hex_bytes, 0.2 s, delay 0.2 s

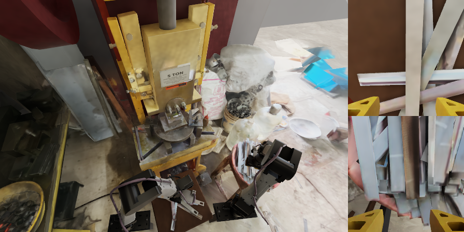R 503 952 346, 4 100 5, 94 -2 -35, 38. L 8 962 184, 14 99 7, -28 11 -95, 46. Camera 1603, -2 77 64, 100 3 0

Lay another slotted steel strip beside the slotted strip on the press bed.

80080080080080080098280A81089B7A87D17FC6E2
